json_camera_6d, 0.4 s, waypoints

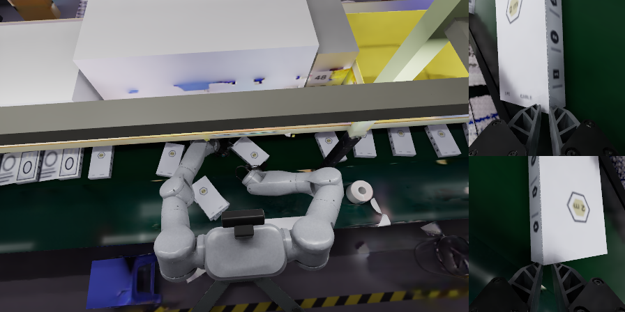R 129 71 1346, 16 -20 97, 63 -74 -26, 8. L -13 -59 1400, 61 -3 79, -53 73 43, 7. Camera 1273, -1 -41 -91
{"right": {"position": [0.129, 0.071, 1.346], "rotation": [-0.763, -0.647, -0.007, 0.626, -0.735, -0.261], "gripper": 0.008}, "left": {"position": [-0.013, -0.059, 1.400], "rotation": [0.595, 0.682, -0.425, -0.527, 0.731, 0.433], "gripper": 0.007}}

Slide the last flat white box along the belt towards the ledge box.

{"right": {"position": [0.124, 0.072, 1.342], "rotation": [-0.762, -0.647, -0.023, 0.630, -0.734, -0.254], "gripper": 0.007}, "left": {"position": [-0.009, -0.058, 1.400], "rotation": [0.583, 0.686, -0.436, -0.529, 0.727, 0.438], "gripper": 0.007}}
